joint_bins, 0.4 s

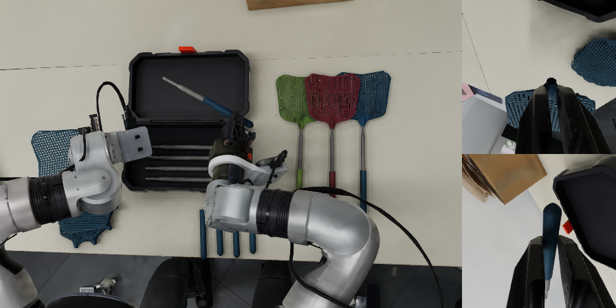R joints -93 -51 83 -24 -90 -51 67, 369 -77 156, 91 0 -41, -36 49 -79, 12. L joints -120 44 -104 -10 -30 90 -60, 317 169 162, 23 43 -87, -93 -17 -32, 8. Camera 145 -201 864, 22 17 -96, 2 -98 -17

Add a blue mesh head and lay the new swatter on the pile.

128 128 128 128 128 128 128 0 98 118 109 117 127 114 154 0
